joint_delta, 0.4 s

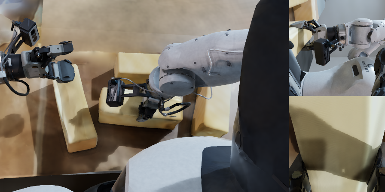R joints -135 94 133 -106 33 -4 33, 308 32 77, 2 17 -99, 99 -12 0, 80. L joints -10 -14 35 -93 -90 -36 -64, 375 222 223, 17 -98 0, 0 0 100, 103. Camera 11 200 847, 39 -21 -90, -8 -98 20

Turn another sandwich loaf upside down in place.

R550462531510544441563459 L500500500500500500500501
